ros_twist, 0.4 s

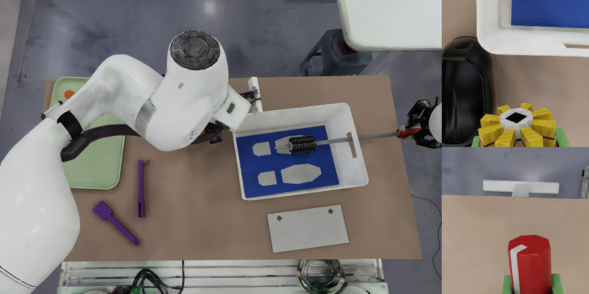R 519 -547 102, 0 4 -100, -99 -11 0, 29. L 519 25 183, 0 -1 -100, -97 -26 0, 49. Camera 305 3 847, 23 -1 -97, -2 -100 0

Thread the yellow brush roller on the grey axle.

right_twist: {linear: {x: 0.000, y: 0.000, z: 0.000}, angular: {x: 0.00, y: 0.00, z: 0.00}}
right_gripper: {position: 0.000}
left_twist: {linear: {x: -0.039, y: -0.111, z: -0.001}, angular: {x: 0.02, y: 0.00, z: -0.14}}
left_gripper: {position: 0.010}
